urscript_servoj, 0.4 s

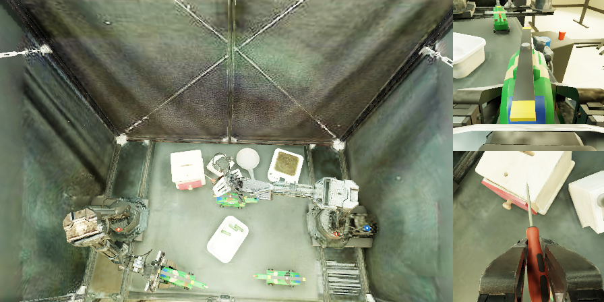R joints -12 13 9 -22 27 55, 145 56 175, 31 61 -73, 68 -68 -27, 14. L joints -69 13 63 -60 -61 11, -237 201 73, -24 -90 -37, -97 25 2, 52. Camera -216 -3 1244, 43 1 -90, 3 -100 0
servoj([-0.2154, 0.2185, 0.1522, -0.3804, 0.4773, 0.9514]) # right
rq_move(200) # right
servoj([-1.2105, 0.2232, 1.1001, -1.0558, -1.0714, 0.1993]) # left
rq_move(41) # left

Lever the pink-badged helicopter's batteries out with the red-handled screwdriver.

servoj([-0.1858, 0.3907, -0.0898, -0.6736, 0.5978, 1.1698]) # right
rq_move(255) # right
servoj([-1.2251, 0.3420, 1.1096, -1.0254, -1.1238, 0.1114]) # left
rq_move(212) # left
